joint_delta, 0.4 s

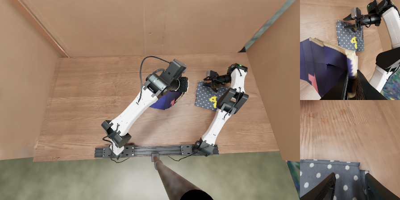R joints -29 153 138 -90 -46 -113, 464 -367 61, 19 68 -71, 97 -23 3, 43. L joints -47 110 123 -60 15 -39, 314 -138 330, 26 -67 -69, -33 -74 59, 12. Camera 29 39 930, 33 0 -94, -2 -100 -1

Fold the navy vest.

L421571519533413434488
